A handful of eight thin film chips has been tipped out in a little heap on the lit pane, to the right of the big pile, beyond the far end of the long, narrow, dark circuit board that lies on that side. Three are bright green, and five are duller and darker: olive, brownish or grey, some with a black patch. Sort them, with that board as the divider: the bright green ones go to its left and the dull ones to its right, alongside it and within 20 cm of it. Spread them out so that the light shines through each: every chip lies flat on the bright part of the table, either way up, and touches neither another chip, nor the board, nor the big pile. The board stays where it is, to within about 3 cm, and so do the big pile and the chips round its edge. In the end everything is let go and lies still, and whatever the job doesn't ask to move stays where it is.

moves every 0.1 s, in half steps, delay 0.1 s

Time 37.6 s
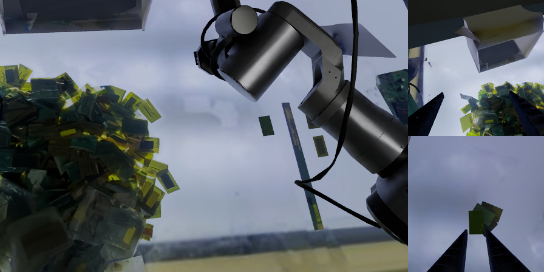C568 R557703357503588548594482528029e599628281 L455655319508555583599503488103e461645206

hold
hold
hold
hold
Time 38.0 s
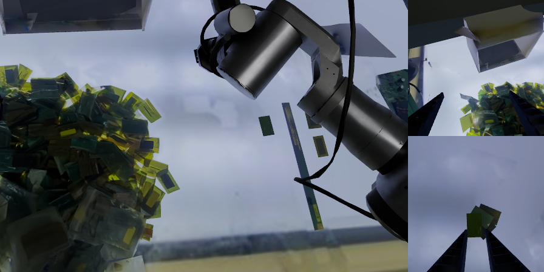C568 R557703357502588548594482528029e598627281 L455655319508555583599503488103e461645206

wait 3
R499510502
R499522506
R503524503500500502500
R505520503
R504516501
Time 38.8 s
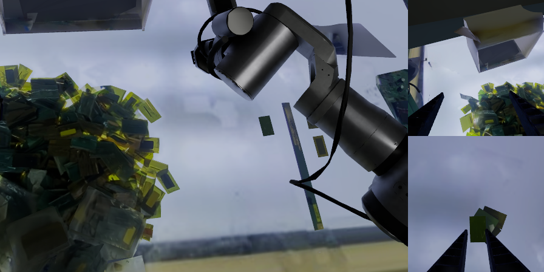C568 R556707358501588548594484528029e597627281 L455655319508555583599503488103e461645206

R504510499
R502504500498500500494e503492505
R502502500500500500494e504492507
R507500502501500498488
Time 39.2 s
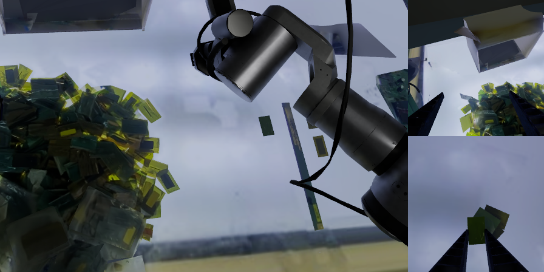C568 R556708358501588548594484528025e597627281 L455655319508555583599503488103e461645206

R502500501500500500488
R502500501500500500488
R504500501500502500494
R504500501500502500494
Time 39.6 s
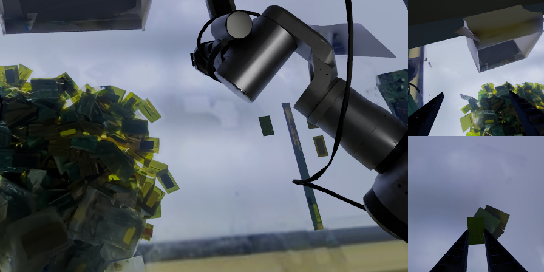C568 R556708358501588548594484528024e597626282 L455655319508555583599503488103e461645206

R504490499500500500494
R505480497500500500504
R507468480497502503500
R510460465493504506500
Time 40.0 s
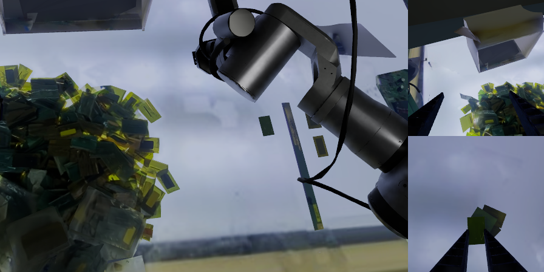C568 R557703355500589546595485528024e602627282 L455655319508555583599503488103e461645206

R512464454496504507500
R511476452498502507500
R510486456497502505500
R508488465
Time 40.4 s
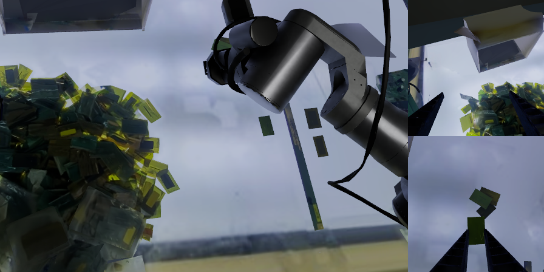C568 R559699347498590544596489527024e610629280 L455655319508555583599503488103e461645206

R505494480
R508496484498502500500
R510498483497502503500
R508498484
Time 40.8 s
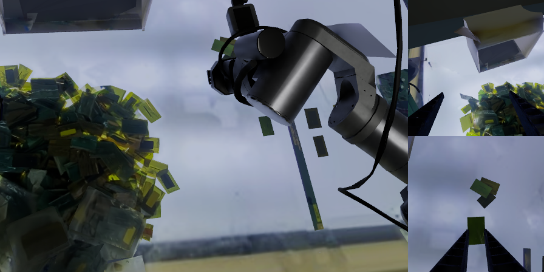C568 R560698342497590543596491526024e613630279 L455655319508555583599503488103e461645206

R509498486
R507498486498502500500
R507498488
R506498490499502502500
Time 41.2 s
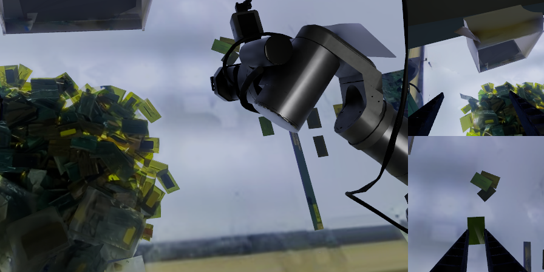C568 R560697340496591542596492526024e615631278 L455655319508555583599503488103e461645206

R506500490
R506500492
R505500495
R506500499
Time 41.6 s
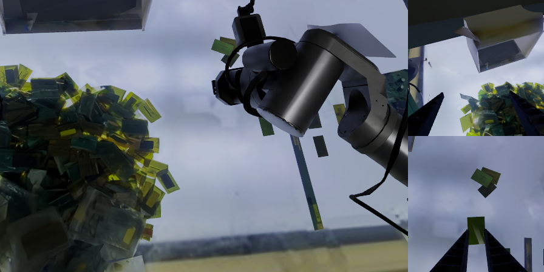C568 R560697338495591542596493526024e616631277 L455655319508555583599503488103e461645206

R506500501
R506500501
R506500501
hold
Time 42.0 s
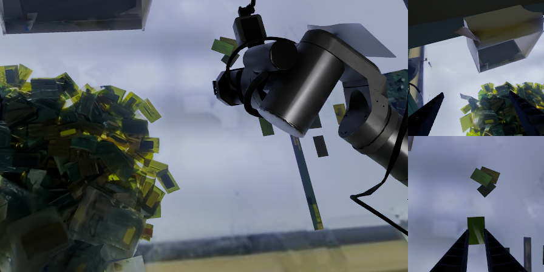C568 R561697338496591542596493526024e617631277 L455655319508555583599503488103e461645206

hold
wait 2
R507506476497502503500
R511512452495504505500
R514524439495502505500
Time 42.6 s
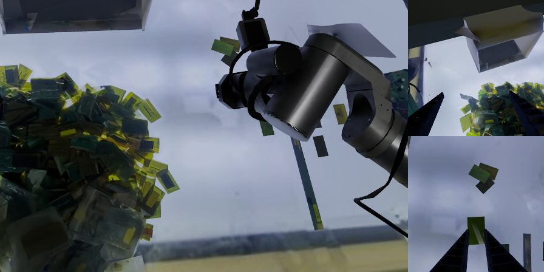C568 R563698333495591540597495524024e619633275 L455655319508555583599503488103e461645206

R514532437495502505500
R511530450
R504530466497500505500
R502538475495502505500
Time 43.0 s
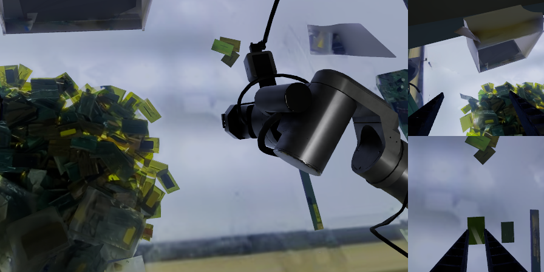C568 R565704324492592538597499522024e625637269 L455655319508555583599503488103e461645206

R504532483
R500518492
R495508497500500502514
R495504497500500502510
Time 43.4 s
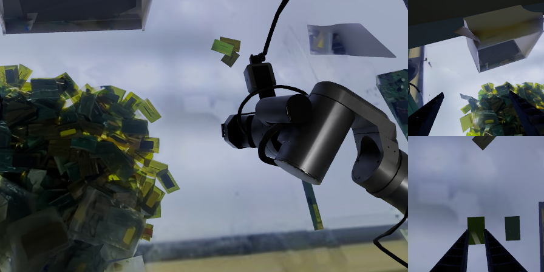C568 R566708322492593537598501521032e626638267 L455655319508555583599503488103e461645206

R498502499500498500505
hold
hold
hold
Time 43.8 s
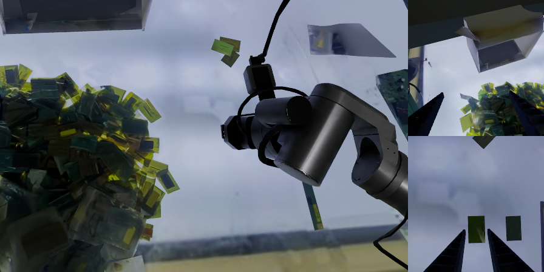C568 R566709322491593537598500522035e626638267 L455655319508555583599503488103e461645206

R496492501
R497484503
R498474517502486501500
R497468530505472503500
R493468549509468504500
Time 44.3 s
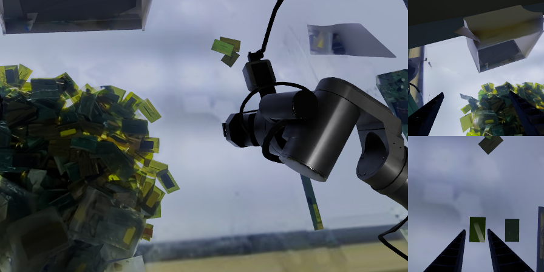C568 R565704325485592537593501536035e627635269 L455655319508555583599503488103e461645206

R490472560509466504500e505480521
R494480567507468502500
R495486571507470502500
R495492573509470502500
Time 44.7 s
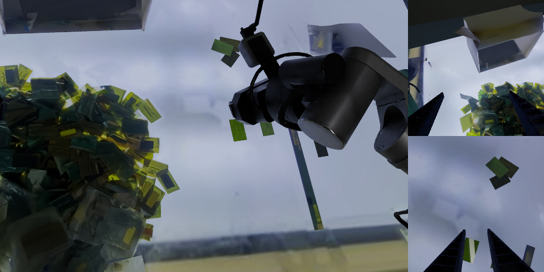C568 R562700339473589536581500559035e628630274 L455655319508555583599503488103e461645206

R495496571507470502500
R496500569507470502500
R497502563507474502500
R498502542504484501500
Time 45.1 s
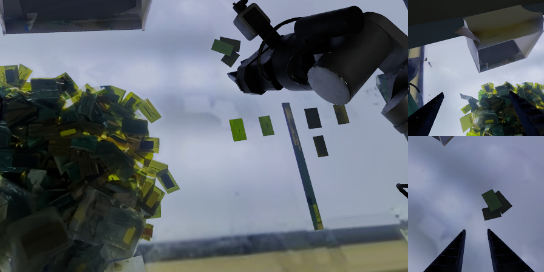C568 R562700351465587534566498575035e625626279 L455655319508555583599503488103e461645206

R496502534502486501500
R493504531502484501500
R497504532502488501500
R497502523502488501500
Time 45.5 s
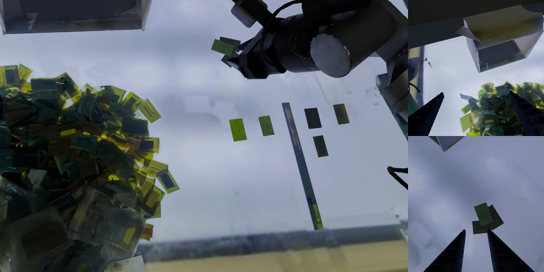C568 R561701357460586531557497582035e620624282 L455655319508555583599503488103e461645206

R498500517502492501500
R497502513502492501500
R495504512502490501500
R497504511502490501500
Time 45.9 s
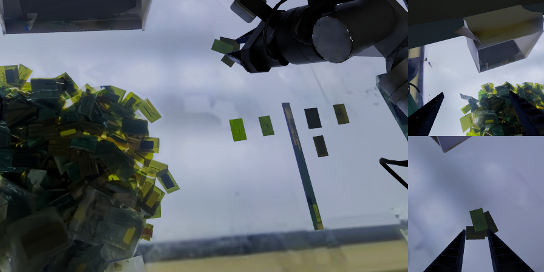C568 R561702360458586529550495586035e617623284 L455655319508555583599503488103e461645206

R497504511502490501500
R497504511502490501500
R496502509500492502500
R498500507
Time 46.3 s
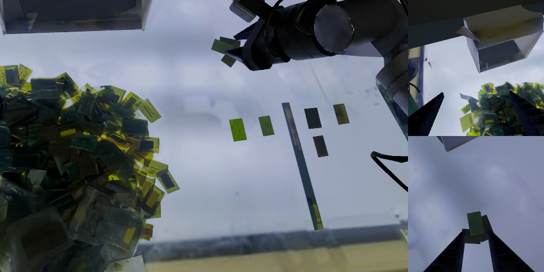C568 R560703361455585528544494590035e615622285 L455655319508555583599503488103e461645206

R497500503
R496500499
R496498501
R496498501
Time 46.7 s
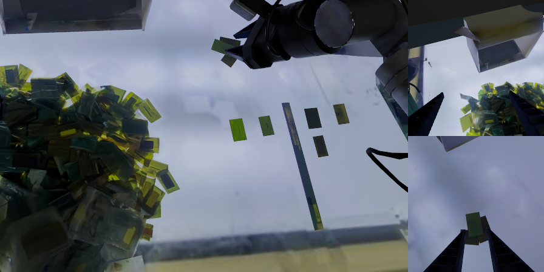C568 R561703362455585527544495589035e613621285 L455655319508555583599503488103e461645206

R496498501
R496498499
R496498499
hold
hold
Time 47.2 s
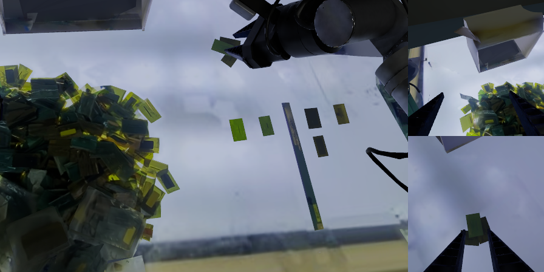C568 R560703362455585527544495589035e613622285 L455655319508555583599503488103e461645206

hold
R496512501500500500495
R492524500500500500495
R490524500
R495518503
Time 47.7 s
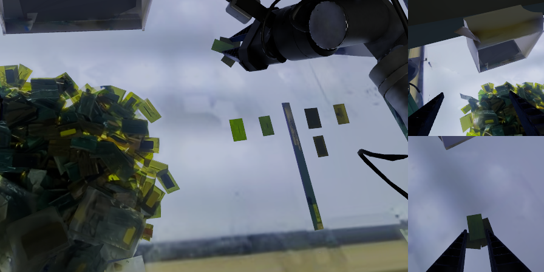C568 R559707361455585527544495590030e610622285 L455655319508555583599503488103e461645206

R499510502
R499506502
R499502502500500502494
R498500500500500502494
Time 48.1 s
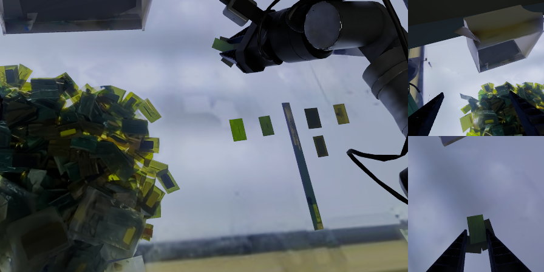C568 R559708362455585527544495590028e608622285 L455655319508555583599503488103e461645206

R500500498500500500488
R500500500500500500488
R502502500500500500488
R502502500500500500494
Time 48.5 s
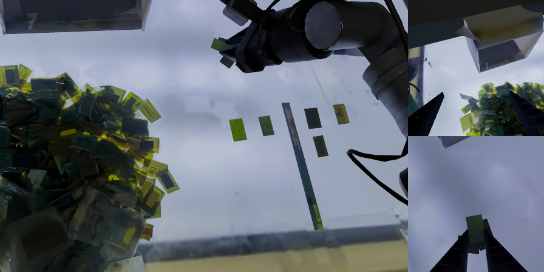C568 R559708362454585528544495590024e608622285 L455655319508555583599503488103e461645206

R500500500500500500494
R501490496500500500494
R502480493500500500504
R512472474502514500500
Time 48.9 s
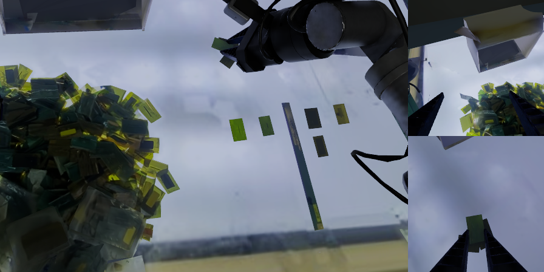C568 R559706361454584528545495589024e614623283 L455655319508555583599503488103e461645206

R520466456502528501500
R519470434502524501500
R516476430503522503500
R518482438503518503500
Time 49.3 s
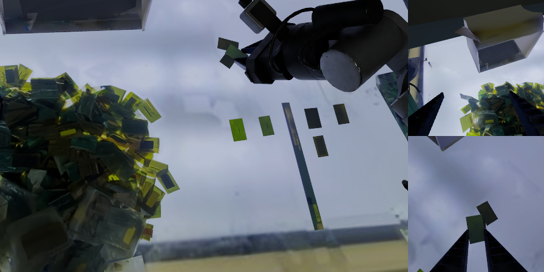C568 R565700351461583539564494577024e630627276 L455655319508555583599503488103e461645206

R522484439500518502500
R524482439500524502500
R520486440502522501500
R520488440502520501500
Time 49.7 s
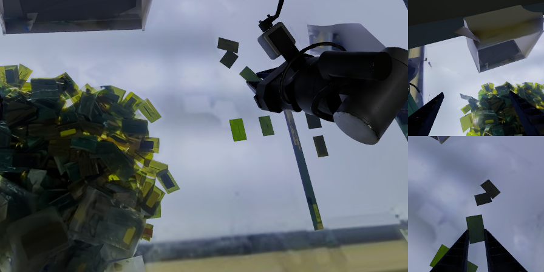C568 R570697339467582546576494565024e640630267 L455655319508555583599503488103e461645206

R522490445500518502500
R519492452500516502500
R516494463500514502500
R507498478500506502500
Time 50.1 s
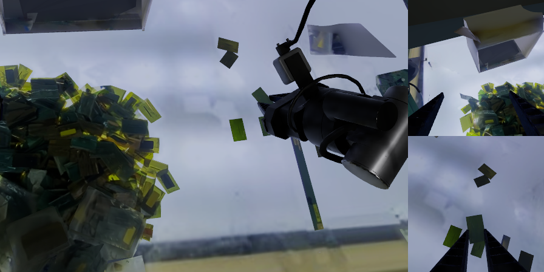C568 R574695329472582550584496554024e644632259 L455655319508555583599503488103e461645206

R508498484502508500500
R510496483502512500500
R505498478500510502500
R504498485500508502500
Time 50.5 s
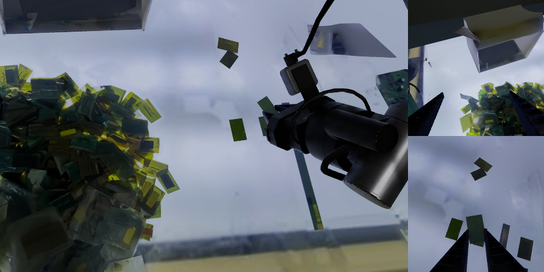C568 R576694326475581553588495548024e645634256 L455655319508555583599503488103e461645206

R505500486498506500500
R503498489500506500500
R503498489500506502500e496514483
R501500487500506502500e496514483
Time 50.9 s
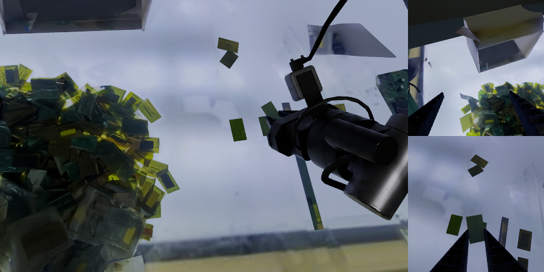C568 R577694324478581554590496543024e645635254 L455655319508555583599503488103e461645206

R504500491500506500500
R501500494
R499502496
hold
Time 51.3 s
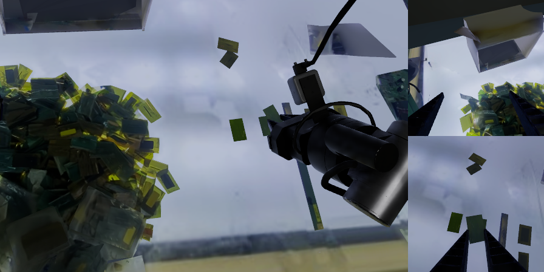C568 R577694323479581555591496542024e645637250 L455655319508555583599503488103e461645206

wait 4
R510512481500508502500
R518524463500516502500
R518540448500516502500
R518546448500514502500
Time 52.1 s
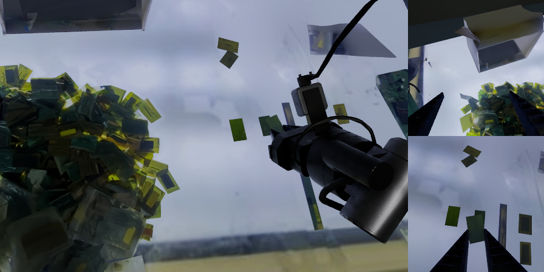C568 R581698317483580558594496533024e645639245 L455655319508555583599503488103e461645206

R511538460498510500500
R507534478498512500500
R507538486500516502500
R505532486500510502500
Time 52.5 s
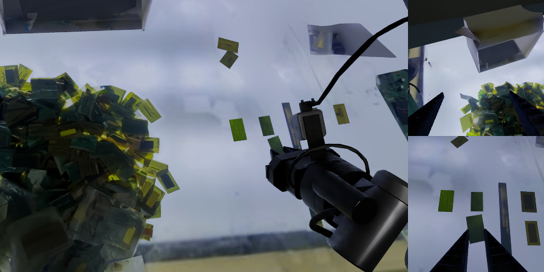C568 R583707311489580559597497523024e644642238 L455655319508555583599503488103e461645206

R501520494
R500508500500500500514
R500502500500498500508
hold
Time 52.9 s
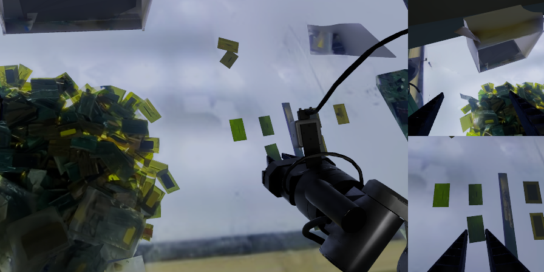C568 R583708311489580559597497522034e643643236 L455655319508555583599503488103e461645206

hold
hold
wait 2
R497488505
R496476509
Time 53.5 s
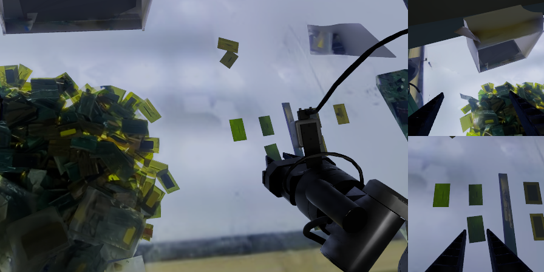C568 R583708310488580559597497523032e642643237 L455655319508555583599503488103e461645206

R488466536500508500500
R481464556498516500500
R471470569499516502511
R474480570498514500511e438514552
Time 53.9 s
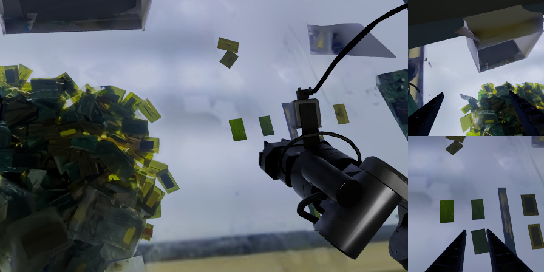C568 R579702319492581558599498515037e636644244 L455655319508555583599503488103e461645206

R476486570498512500507e438510550
R474490570498512500500
R476494570498512500500
R474494570498512500500
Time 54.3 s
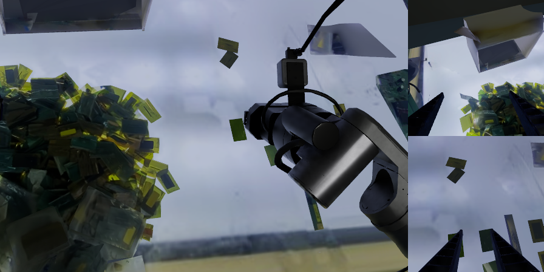C568 R572700335498582557600499506043e624645256 L455655319508555583599503488103e461645206

R486496543498508500500
R483498541498508500500
R479502557498512500500
R470496571499512502500
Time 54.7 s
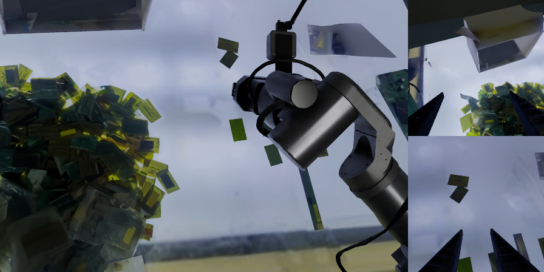C568 R569700343500583556600499501043e616643263 L455655319508555583599503488103e461645206

R486498543498508500500
R488500536498508500500
R483504541498510500500
R480500544500508502500
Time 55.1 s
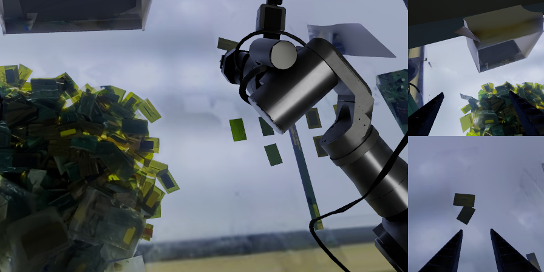C568 R565701353503584555600500494043e608639270 L455655319508555583599503488103e461645206

R488502534500506500500e478468536
R493502524498506500500e489470531
R497500521500504498500
R494504518500506498500
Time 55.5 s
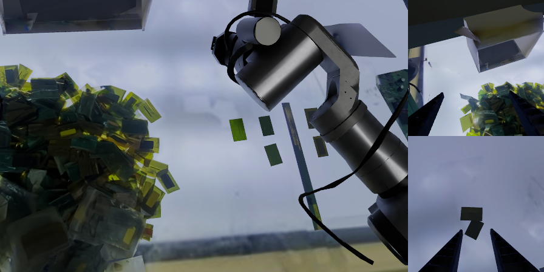C568 R563702358506584554599500490043e602634276 L455655319508555583599503488103e461645206

R491504514498506500500
R495502514
R497502511500504500500
R492502510500504500500e490478517
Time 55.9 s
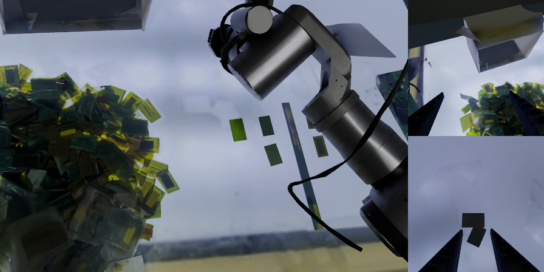C568 R562703360507585553599500487043e599631278 L455655319508555583599503488103e461645206

R493502512500504500500e491476521
R501500514500504498500
R499500506
R497498503
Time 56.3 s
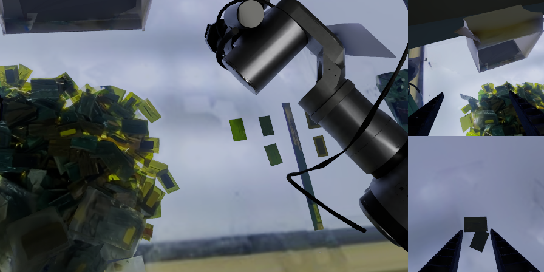C568 R561703362508585552599500485043e597628280 L455655319508555583599503488103e461645206

hold
R498498500
R496498501
R498498500
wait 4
R499512506
R500524510
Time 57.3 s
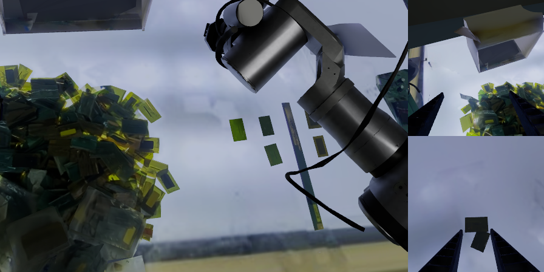C568 R561705363508585552599500484043e596628280 L455655319508555583599503488103e461645206

R501524506
R503520503
R500514502
R499508502
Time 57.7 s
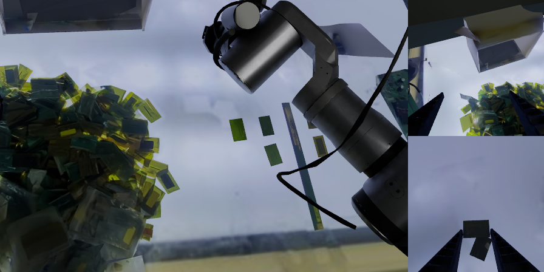C568 R562709364508585552599500484043e594627281 L455655319508555583599503488103e461645206

R499502502502498500494e506494507
R499500502502498500494e510496506
R500498502502498500488
R498498500500500500488
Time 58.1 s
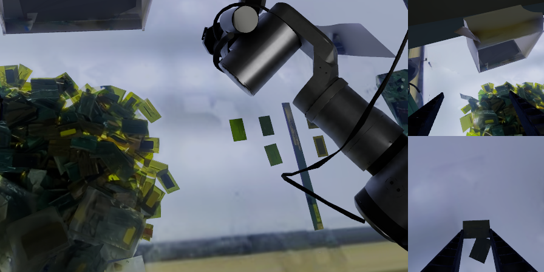C568 R561709364507585553599501485039e594627281 L455655319508555583599503488103e461645206

R502500500500500500488
R502502500500500500494
R500502500500500500494
R505492495500500498494
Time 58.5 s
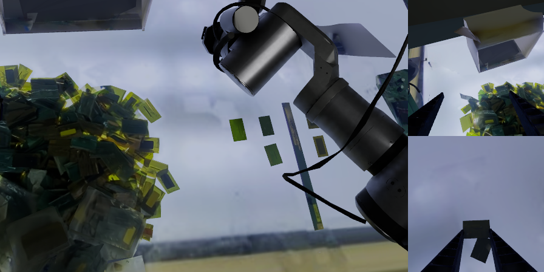C568 R562708364508585552599501484039e597628281 L455655319508555583599503488103e461645206

R506480492500500500504
R519472477502494500500
R531470460502490500500
R537476448504488499500
